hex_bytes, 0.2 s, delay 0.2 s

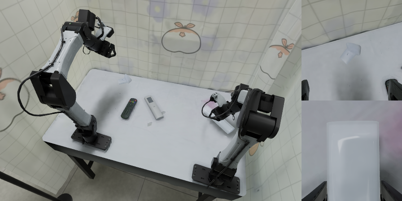R 351 763 539, -32 89 33, 81 8 59, 51. L -215 499 740, 29 76 58, 87 5 -49, 78. Camera 812, 0 77 64, 100 -1 0

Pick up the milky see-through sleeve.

9357B482784C8B98F5E578CD8858D477192C940342
